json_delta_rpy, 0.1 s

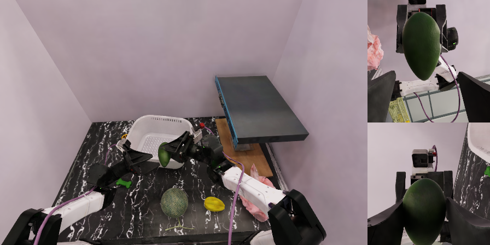R 322 21 293, 51 86 -5, 13 -14 -98, 52. L 279 73 284, 44 -88 20, -15 14 98, 84. Camera -68 -53 856, 69 0 -73, -3 -100 -3

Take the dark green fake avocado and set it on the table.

{"right": {"grip": 0.14}, "left": {"position": {"x": 1.7, "y": -6.6, "z": 0.4}, "rotation": {"roll": -0.2, "pitch": 0.2, "yaw": 0.3}, "grip": 0.99}}
